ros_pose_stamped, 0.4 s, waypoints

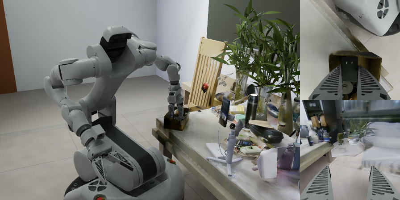R 336 -267 174, 93 -2 -38, -2 -100 0, 119. L -51 490 61, 4 8 -100, -88 -48 -7, 46. Base. Camera 1150 -855 846, -69 64 -34, 68 73 0
right_pose: {position: {x: 0.3358, y: -0.2669, z: 0.1743}, orientation: {x: 0.830, y: -0.009, z: 0.557, w: 0.004}}
right_gripper: {position: 0.1190}
left_pose: {position: {x: -0.0509, y: 0.4905, z: 0.0611}, orientation: {x: -0.860, y: 0.509, z: 0.003, w: 0.045}}
left_gripper: {position: 0.0461}
base: {forward: 0.0000, left: 0.0000, turn_left: 0.000}

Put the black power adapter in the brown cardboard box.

left_pose: {position: {x: -0.0504, y: 0.4928, z: 0.0674}, orientation: {x: -0.857, y: 0.514, z: 0.004, w: 0.044}}
left_gripper: {position: 0.0573}
base: {forward: -0.0001, left: -0.0001, turn_left: 0.000}
